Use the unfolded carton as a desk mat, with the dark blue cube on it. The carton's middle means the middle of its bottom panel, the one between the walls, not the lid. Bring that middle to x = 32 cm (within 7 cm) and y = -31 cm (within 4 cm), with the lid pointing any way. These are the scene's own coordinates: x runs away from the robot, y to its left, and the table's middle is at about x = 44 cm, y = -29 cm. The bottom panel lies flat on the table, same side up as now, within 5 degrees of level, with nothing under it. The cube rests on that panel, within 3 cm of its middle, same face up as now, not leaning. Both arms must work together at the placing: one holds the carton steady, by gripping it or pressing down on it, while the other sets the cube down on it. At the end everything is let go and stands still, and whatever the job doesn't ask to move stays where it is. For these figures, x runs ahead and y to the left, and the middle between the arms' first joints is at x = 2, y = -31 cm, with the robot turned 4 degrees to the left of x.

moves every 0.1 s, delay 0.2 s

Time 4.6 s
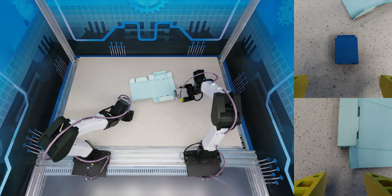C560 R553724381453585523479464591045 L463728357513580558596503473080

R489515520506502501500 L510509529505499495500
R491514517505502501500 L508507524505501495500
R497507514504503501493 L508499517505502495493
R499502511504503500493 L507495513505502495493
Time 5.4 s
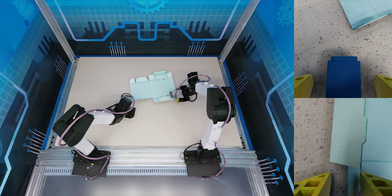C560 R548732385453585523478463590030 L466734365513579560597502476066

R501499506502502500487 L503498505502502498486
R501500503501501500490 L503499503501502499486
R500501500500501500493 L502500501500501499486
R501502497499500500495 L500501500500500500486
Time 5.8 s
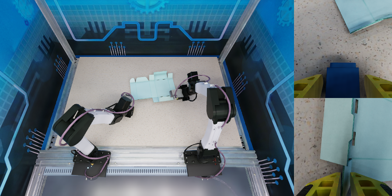C560 R548731387453584527479460589008 L466733366515577561597501475044

R501503495 L499500500500500500486
R501503494 L499500500500500500486
R501503495 L499501499500500500493
R501503495 L499501499500500500493
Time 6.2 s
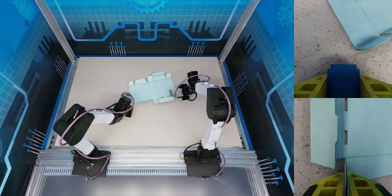C560 R548731388453583529480458589003 L467733367516577561596500474031

R501502495 L499493499500500500493
R501502495 L499486499
R501501495 L499472499
R501501495 L499462499
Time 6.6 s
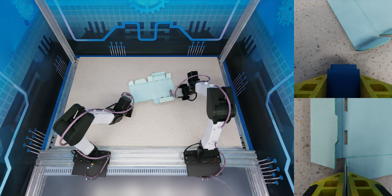C560 R548731388453583529480458589003 L467733367517577562596500474031

R501501495 L498459498
R501501495 L495472494498500502490
R501500495 L493483490495500504490
R501500495 L492488489495499504490
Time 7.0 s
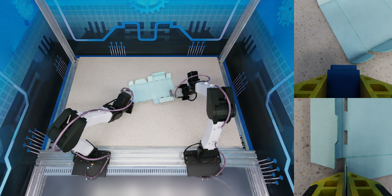C560 R548731388453583529480458589003 L469722369519574565596498474031

R501500495 L493486491496499503490
R500500496 L494484493498499502490
R500500495 L495484494
R500500496 L495485494
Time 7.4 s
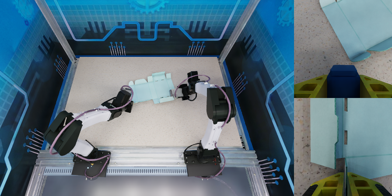C560 R548731388453583529480458589003 L468718368517576563596500474031

R501500496 L495485494
R500500496 L495485494
R500500497 L496486495
L496489495
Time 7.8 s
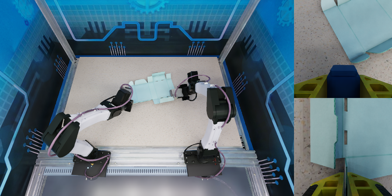C560 R548731387453584528480459589003 L468716368517576562596500474031

L496491495
L495492494
L496492495
L496492495
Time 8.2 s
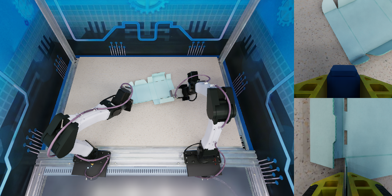C560 R548731387453584527480460589003 L468714368517577562596500474031

L496492496
L497493497
L498496498
L498499499
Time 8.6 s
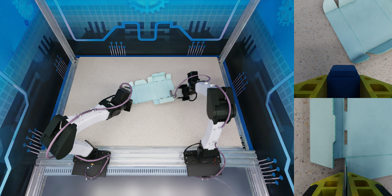C560 R548731387453584527480460589003 L467713367517577562596500474031

hold
hold
hold
hold
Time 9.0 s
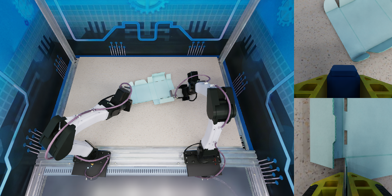C560 R548731387453584527480460589003 L467713367516577561596501474031

hold
R495497491 L512498500500505500490
R490494480500499500498 L524497499500511499490
R483494470501497500498 L533498498500516500490
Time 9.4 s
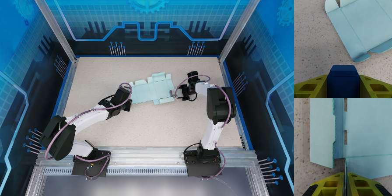C560 R548731386453584527480460589003 L467712367516577561597501474031

R477494468502496500498 L539503495498520501490
R475494471503497501498 L540509493497521501490
R475494474504498501498 L541510493497522501490
R475494476505499502498 L542509493497523501490
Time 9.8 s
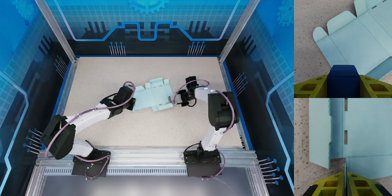C560 R544731374453585522475463589003 L474709368523575562594501465031

R475494477505499502498 L543507494498523500490
R475494477505499502498 L544509494498523500490
R474494477505499502498 L544513493498524500490
R475494478505500502498 L544515493498523500490
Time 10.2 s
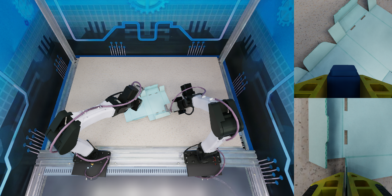C560 R538731360452586519471464588003 L484708367531576556586502449031

R476495480504500503498 L545523493499526499490
R477496483504501503498 L546529493499528498490
R482496493504502503498 L537526495500523497490
R487498502504503503498 L530528495500521496490
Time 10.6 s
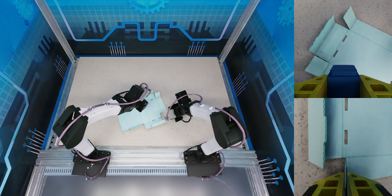C560 R532731349452586518467463587003 L494712366539579548576502435031

R492499509504503503498 L525527496501519495490
R493500510504503502498 L522531496501519496490
R493501509503502502498 L515531494499515497490
R494501509503502502498 L511531492499512498490
